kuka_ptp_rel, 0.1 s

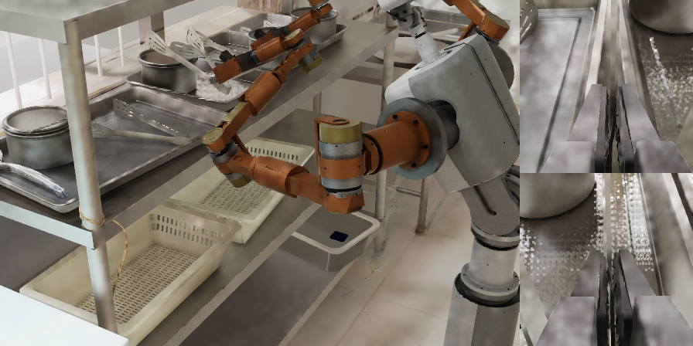R joints 64 56 -19 -102 57 72 94, 835 -213 106, 81 7 -58, 3 -100 -6, 2. L joints -25 96 -30 -85 -11 114 -69, 798 16 112, 84 2 -54, -1 -100 -6, 2. Base. Camera -274 1499 771, 47 -75 -46, -85 -53 0

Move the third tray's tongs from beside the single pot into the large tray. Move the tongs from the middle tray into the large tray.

R: PTP_REL {A1 0.15, A2 -0.81, A3 0.93, A4 -0.75, A5 0.63, A6 -3.96, A7 -3.35}
R: GRIP(0.0)
L: PTP_REL {A1 -0.13, A2 -0.32, A3 0.20, A4 -0.65, A5 0.53, A6 5.07, A7 -0.22}
L: GRIP(0.0)
